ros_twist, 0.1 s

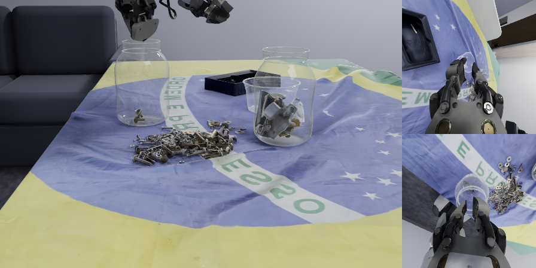R 328 192 168, 13 16 -98, 71 -70 -3, 13. L 518 398 202, 85 -27 -45, 22 -60 77, 11. Camera 371 -774 266, 7 95 -29, 100 -7 0

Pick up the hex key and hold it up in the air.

right_twist: {linear: {x: 0.000, y: 0.000, z: 0.000}, angular: {x: 0.00, y: 0.00, z: 0.00}}
right_gripper: {position: 0.012}
left_twist: {linear: {x: 0.000, y: 0.000, z: 0.000}, angular: {x: 0.00, y: 0.00, z: 0.00}}
left_gripper: {position: 0.011}
